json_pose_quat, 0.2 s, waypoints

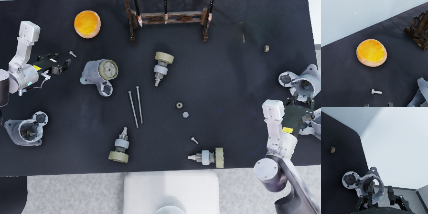R 458 -361 125, 86 -46 -22, -21 -71 68, 30. L 576 390 58, 58 -27 -77, -42 -91 0, 39. Camera 294 10 868, 16 5 -99, 4 -100 -4
{"right": {"position": [0.458, -0.361, 0.125], "rotation": [0.368, 0.773, 0.108, 0.505], "gripper": 0.030}, "left": {"position": [0.576, 0.390, 0.058], "rotation": [0.073, 0.918, -0.204, 0.333], "gripper": 0.039}}

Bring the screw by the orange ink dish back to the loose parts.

{"right": {"position": [0.457, -0.376, 0.125], "rotation": [0.368, 0.778, 0.093, 0.501]}, "left": {"position": [0.576, 0.391, 0.058], "gripper": 0.040}}
